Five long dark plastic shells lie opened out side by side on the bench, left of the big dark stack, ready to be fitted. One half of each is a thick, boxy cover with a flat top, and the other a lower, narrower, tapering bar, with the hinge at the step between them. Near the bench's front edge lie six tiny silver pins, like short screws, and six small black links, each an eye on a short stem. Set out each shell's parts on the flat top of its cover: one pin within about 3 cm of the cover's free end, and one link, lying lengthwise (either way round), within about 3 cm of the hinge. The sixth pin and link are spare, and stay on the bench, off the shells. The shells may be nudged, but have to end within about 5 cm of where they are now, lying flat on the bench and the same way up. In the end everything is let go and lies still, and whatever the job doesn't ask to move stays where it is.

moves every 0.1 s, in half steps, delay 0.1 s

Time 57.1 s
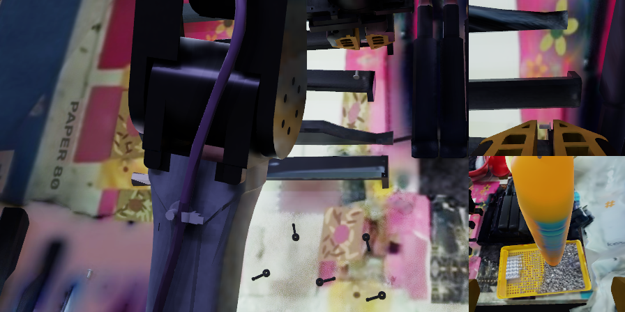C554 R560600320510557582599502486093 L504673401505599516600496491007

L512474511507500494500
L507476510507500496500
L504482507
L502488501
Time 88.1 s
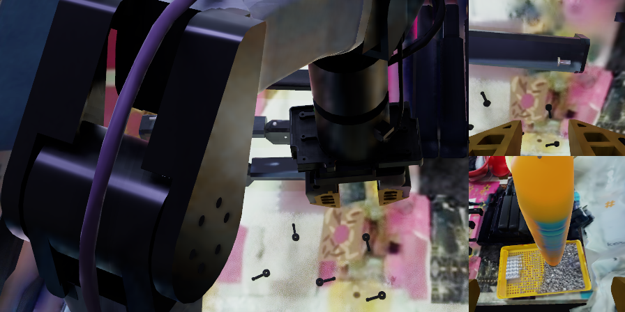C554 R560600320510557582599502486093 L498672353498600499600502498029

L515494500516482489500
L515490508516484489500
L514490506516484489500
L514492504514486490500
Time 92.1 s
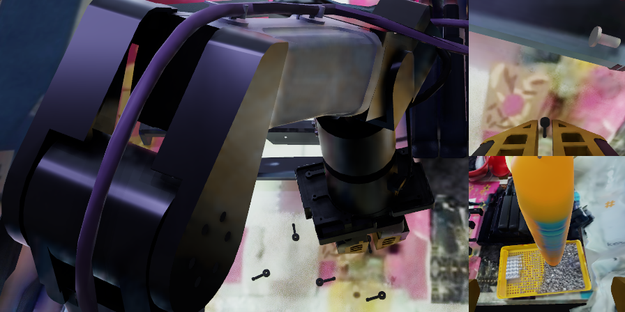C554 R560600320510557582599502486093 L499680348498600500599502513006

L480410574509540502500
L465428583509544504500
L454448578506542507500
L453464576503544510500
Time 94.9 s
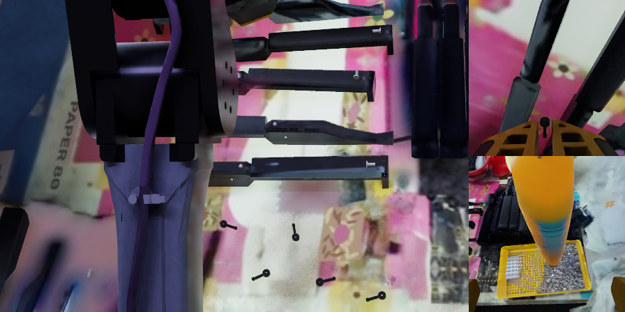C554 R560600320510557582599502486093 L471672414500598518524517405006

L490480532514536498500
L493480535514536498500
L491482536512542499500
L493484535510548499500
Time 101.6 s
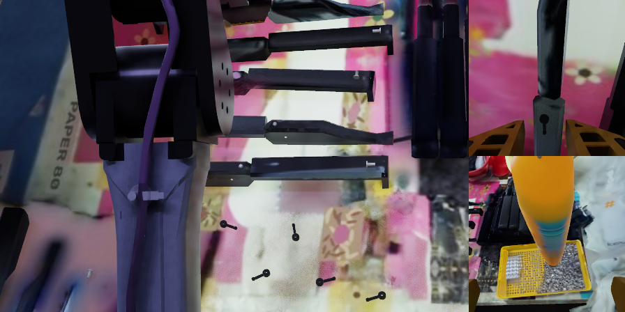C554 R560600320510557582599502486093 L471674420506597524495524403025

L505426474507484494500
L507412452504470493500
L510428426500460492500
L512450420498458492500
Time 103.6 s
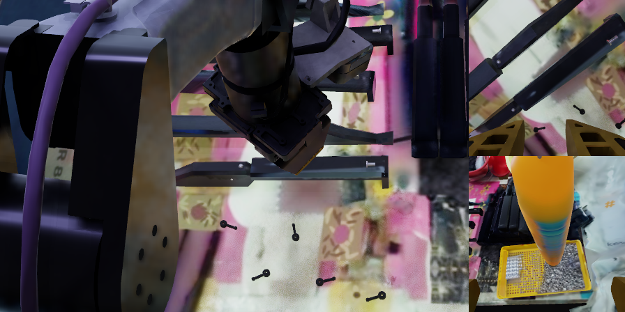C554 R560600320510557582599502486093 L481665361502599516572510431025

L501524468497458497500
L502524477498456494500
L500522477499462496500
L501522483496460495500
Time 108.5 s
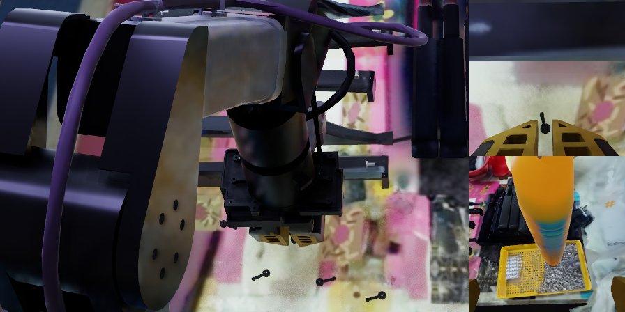C554 R560600320510557582599502486093 L483678352500600501599500486006

L492422581502548501500
L487452558495544505500
L486466554493546506500
L486466560493550506500
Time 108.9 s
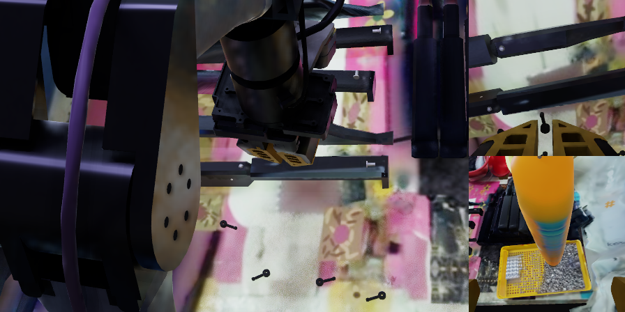C554 R560600320510557582599502486093 L483669366502600505594500467006

L489464557497544505500
L488466562499546504500
L487468562497552505500
L489472549497542505500
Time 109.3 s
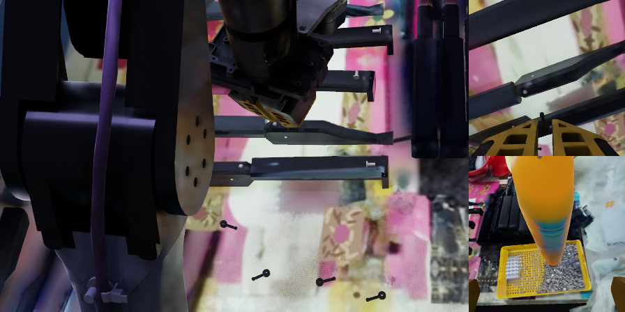C554 R560600320510557582599502486093 L482666378502600504584501445006

L488476551499544504500
L487476548498550507500
L489478563500556506500
L488480566500560506500
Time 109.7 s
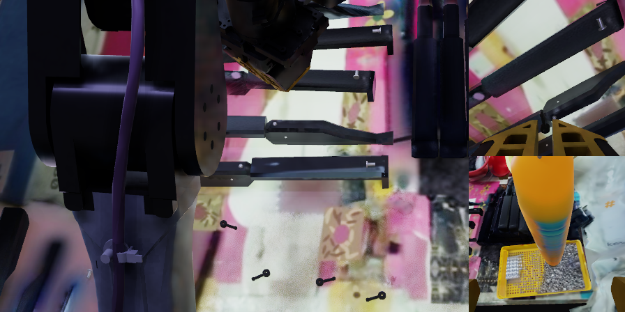C554 R560600320510557582599502486093 L481666387502600505572502431006

L487486556497562505500
L487488548497564505500
L488486524495546505500
L490488517495546505500
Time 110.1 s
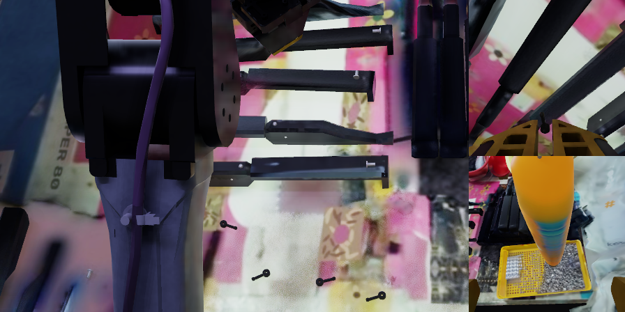C554 R560600320510557582599502486093 L479667398503600507551504414006

L492488517495546505500
L492488517497540503500
L489492513497540503500
L490494507497540503500
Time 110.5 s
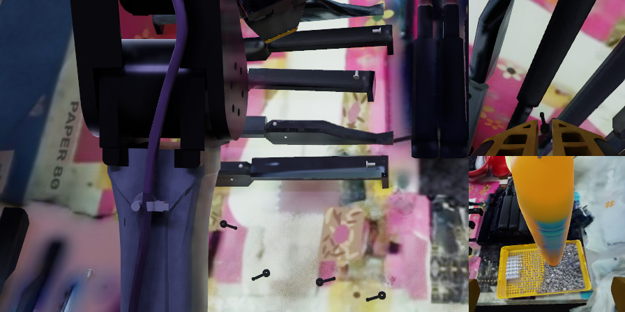C554 R560600320510557582599502486093 L478668402503600506531505405006

L491492511499540504500
L493490506499530502500
L493490506501532502500
L493492504501538504500
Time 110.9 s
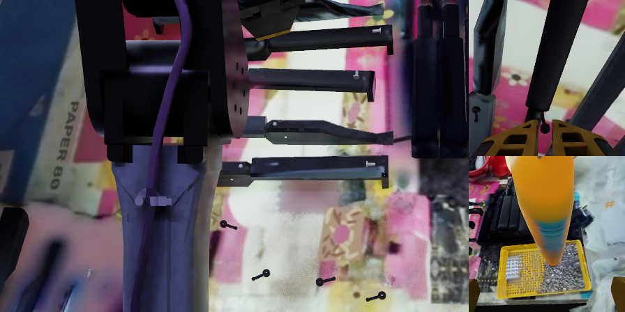C554 R560600320510557582599502486093 L477669405503600506515505401006

L493494506501538502500
L494496508501544502500
L495500510499550502500
L496494507501540502500
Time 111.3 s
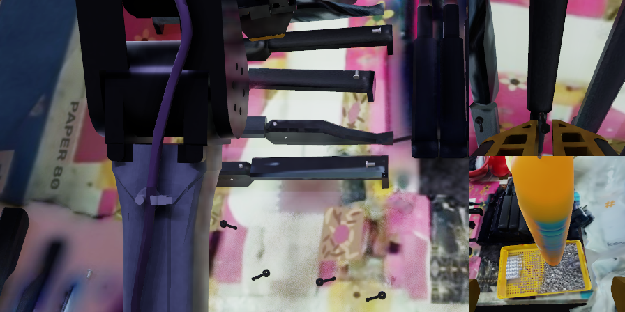C554 R560600320510557582599502486093 L476671405503600505496505400006

L497488505501526502500
L498482499500514500500
L498482499500508500500
L498484499
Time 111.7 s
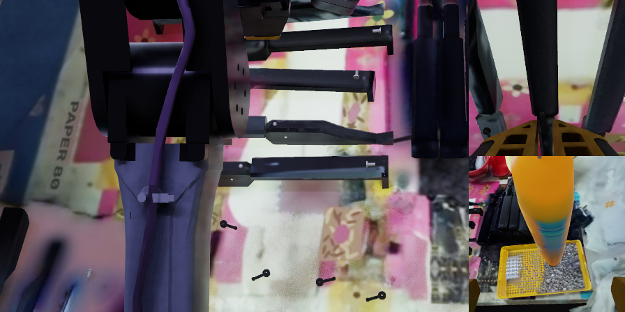C554 R560600320510557582599502486093 L476671406503600505486505401006

L498482499
L497484497
L497488497
L498496494
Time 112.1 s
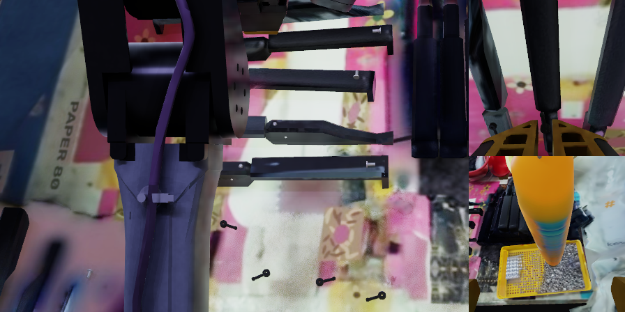C554 R560600320510557582599502486093 L475670407503600506484506401006

L501496496
hold
hold
hold
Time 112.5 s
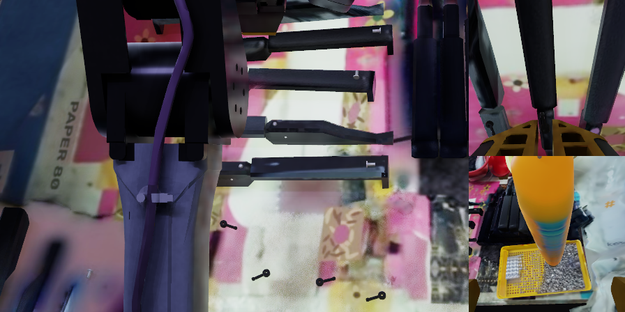C554 R560600320510557582599502486093 L475669406503600505484505401006

hold
L504504501500504500500
L509512502500506500500
L511518503502510499500
L516524504502512499500
L514530504502510499500
L512530507504508499500
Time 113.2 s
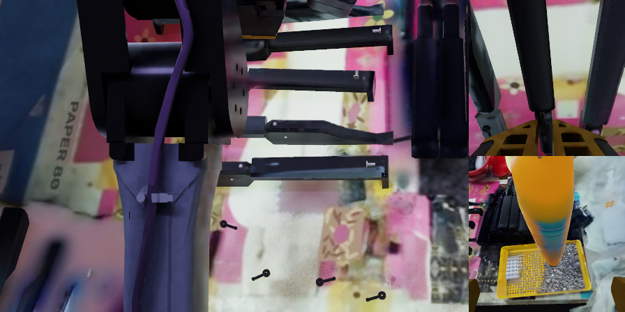C554 R560600320510557582599502486093 L475671406503600503481504402006

L509524508504506499500
L509518508504504499500
L510508512506504498500
L511508509
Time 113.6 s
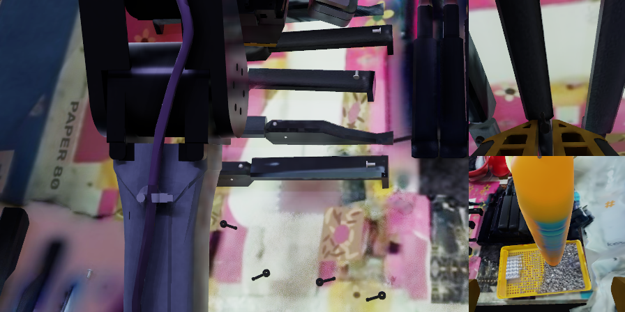C554 R560600320510557582599502486093 L475673406503600503480504402006

L510508507
L509508508
L508506506
L508502506
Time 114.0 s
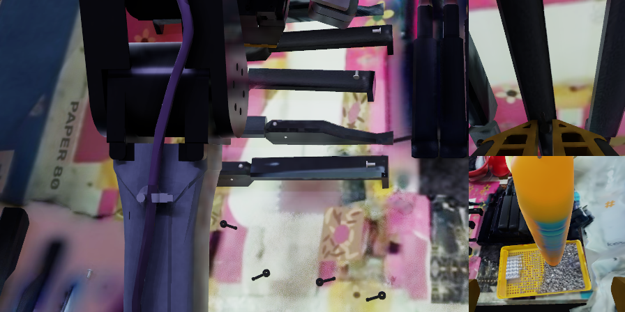C554 R560600320510557582599502486093 L475674406503600504479505402006

L507500502502500499514
L506500500500500500514
L506500498500500500509
hold
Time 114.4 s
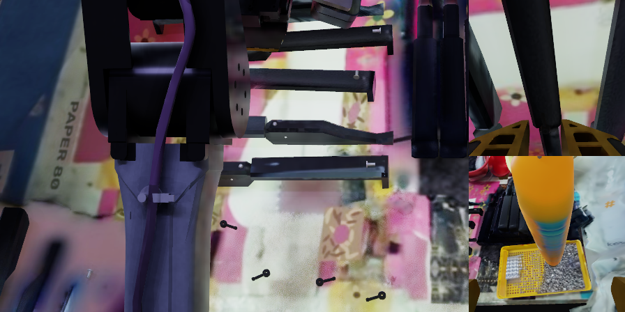C554 R560600320510557582599502486093 L476674407503600505478506403019

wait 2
L499470498502498499500
L499442498506500498500
L507422473505494496510
L513402451503486497510
L522404425503482497505
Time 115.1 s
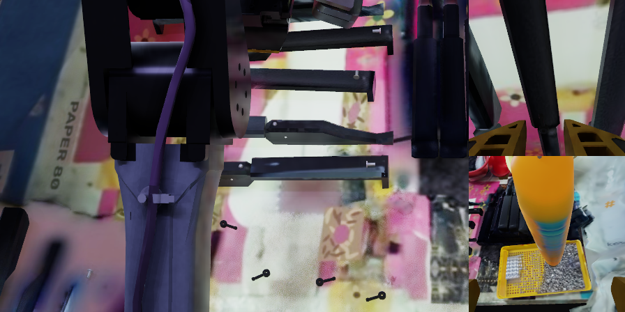C554 R560600320510557582599502486093 L476671404503600505480505402028

L528420415505482496500
L529446411503482495500
L519466451505484496500
L518474460509482495500
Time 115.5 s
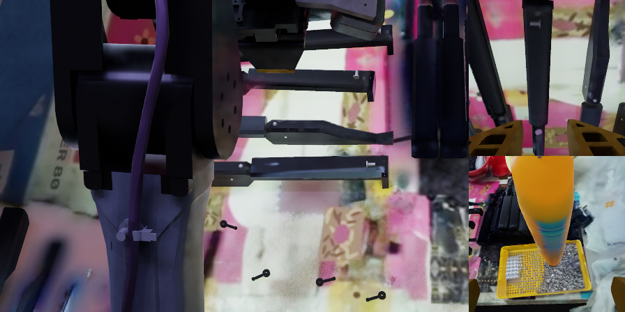C554 R560600320510557582599502486093 L481663388503600502485502401028

L518480453511482495500
L523480429507480496500
L521468459511484495500
L525470464513484494500
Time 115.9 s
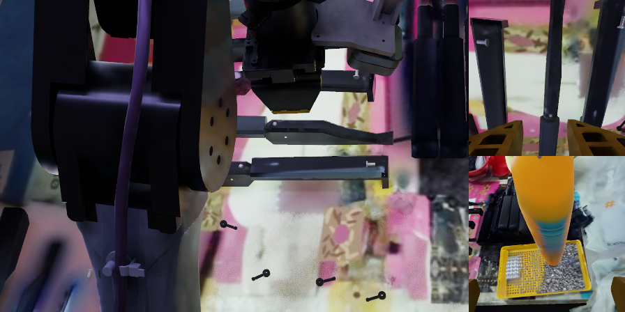C554 R560600320510557582599502486093 L484664377503600501491501400028

L523482456513482494500
L523490433507480496500
L521484457509484495500
L523484462511484495500
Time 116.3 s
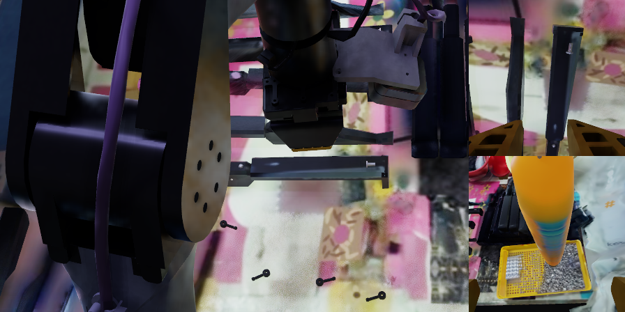C554 R560600320510557582599502486093 L488665366503600501496501400028

L520490455511482495500
L524498433507480496500
L522490454509484495500
L522494460511482495500
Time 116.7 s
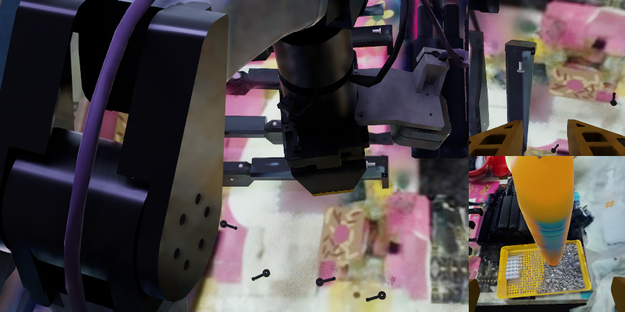C554 R560600320510557582599502486093 L491667355503600501501501400028

L521500459510480493500
L522508440507480494500
L520500459507484496500
L520502469509482493500
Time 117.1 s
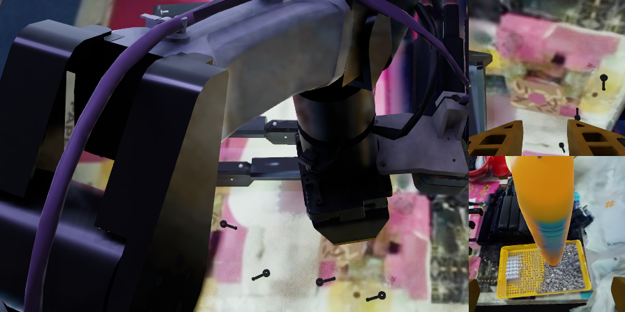C554 R560600320510557582599502486093 L494670345503600501507501400028

L518506476510480493500
L518510468509482493500
L518506474507484494500
L517500487509486493500
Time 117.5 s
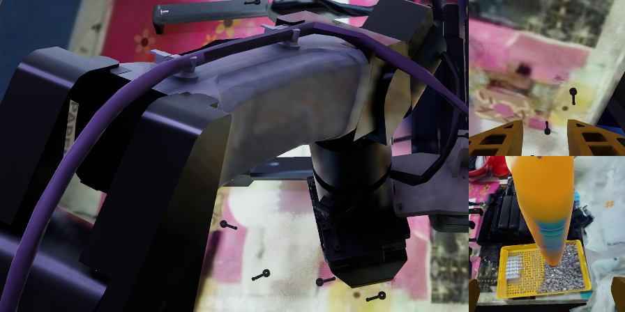C554 R560600320510557582599502486093 L496673338504600502512501401028

L515500494509486493500
L512500497509486493500
L510500499507486494500
L511498501507486494500
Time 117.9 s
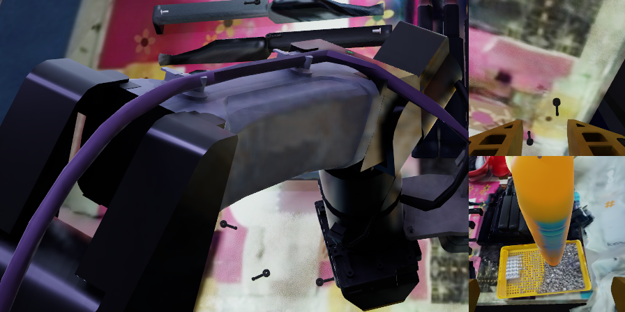C554 R560600320510557582599502486093 L497676335504600502517501401028

L511498501507488494500
L512500499507488494500
L511498501507490494500
L510492505507492494500
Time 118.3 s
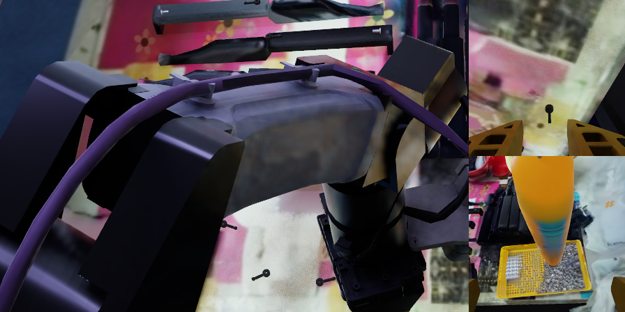C554 R560600320510557582599502486093 L497677334504600502520501402028

L507488510507494494500
L507488510507496494500
L507488509507496494500
L507488509505496496500
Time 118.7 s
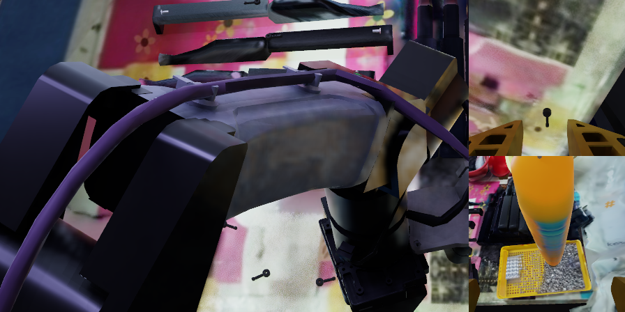C554 R560600320510557582599502486093 L498678334505600503522502402028

L504488507505496496500
L504492505
L504494505
L501498504
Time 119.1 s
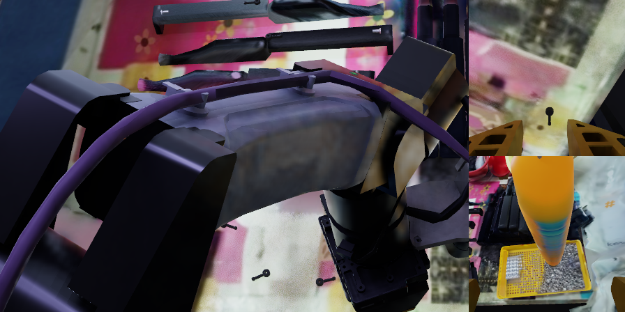C554 R560600320510557582599502486093 L498676334506600505523503403028

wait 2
L498514499497500503500
L492530494492500509500
L490536493491500511500
L487540489487500512500
L489532491491500511500
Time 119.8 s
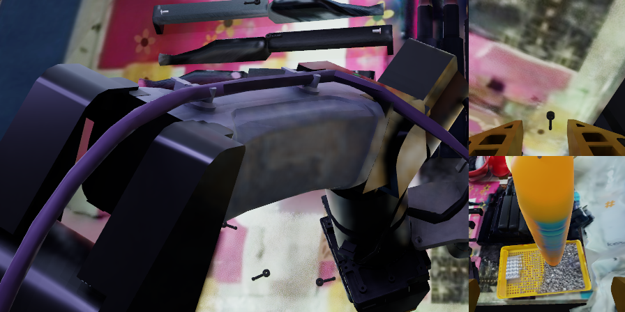C554 R560600320510557582599502486093 L498679334505600503524502403028

L490522493494500508500
L491516496495500505500
L490516495496502507500
L490516495494502508500
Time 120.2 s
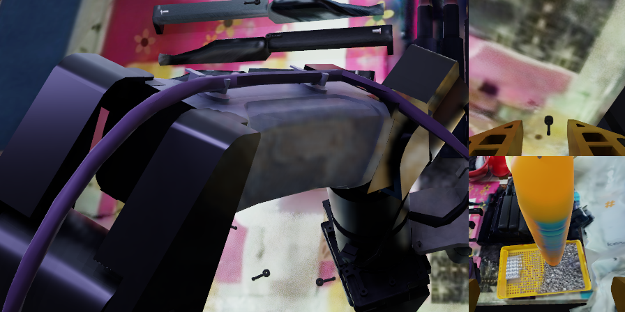C554 R560600320510557582599502486093 L498679334504600503524502403028

L490516495494502508500
L490514495495502505500
L493508498
L496504499499500502478
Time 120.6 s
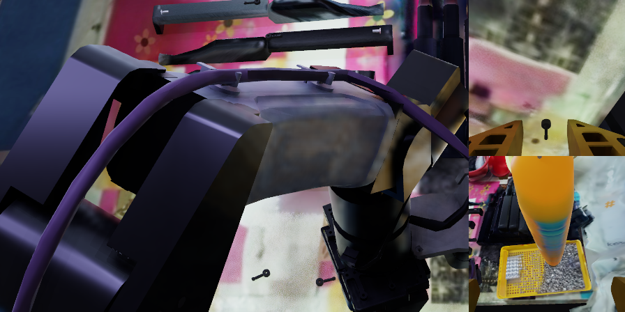C554 R560600320510557582599502486093 L498681333503600501524500403028

L496504499499500502478
L495504497499500502490
L495504497
L495504497
